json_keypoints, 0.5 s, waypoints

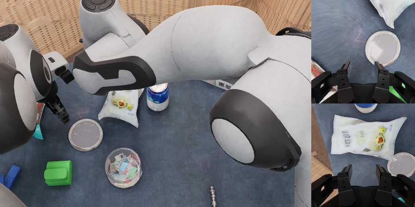R 505 174 139, 7 9 -99, -99 14 -6, 46. L 425 306 72, -12 -16 -98, -77 -60 19, 46. Camera -51 50 1017, 47 -2 -88, -4 -100 0
{"right": {"points": [496.0, 163.2, 258.1, 537.5, 169.1, 140.9, 472.1, 178.3, 136.9]}, "left": {"points": [438.6, 325.5, 189.9, 399.3, 286.6, 78.4, 450.2, 326.3, 66.0]}}

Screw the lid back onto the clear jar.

{"right": {"points": [385.8, 170.6, 262.1, 427.2, 172.6, 144.8, 365.4, 195.9, 142.0]}, "left": {"points": [438.4, 322.9, 177.7, 392.2, 301.8, 64.1, 457.3, 306.4, 55.8]}}
